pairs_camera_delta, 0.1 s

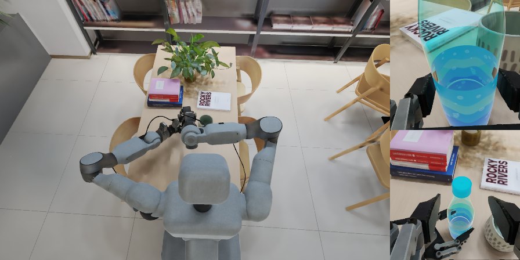R -48 -103 1250, -7 -41 91, 99 -9 4, 57. L -42 -53 1427, 69 -35 63, 68 63 -38, 58. Camera 1271, -2 -51 -86

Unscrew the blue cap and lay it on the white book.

R: position x=-1 y=-3 z=+7 rotation rx=-0.2 ry=+0.0 rz=+0.3 grip=-1 | L: position x=+0 y=+0 z=+0 grip=-41
